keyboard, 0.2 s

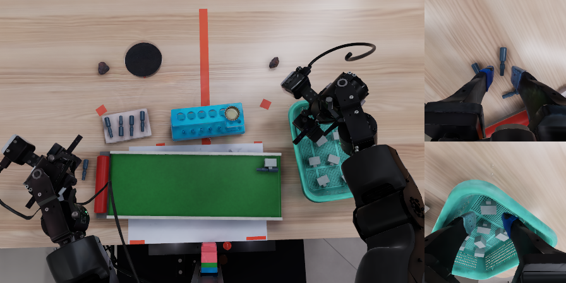R 226 817 183, 0 100 0, 69 0 73, 39. L -318 824 83, -29 94 20, 56 0 83, 25. Camera 856, 1 99 17, 100 -1 0

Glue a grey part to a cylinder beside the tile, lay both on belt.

R> f6 x1 L> a1 f7 x1
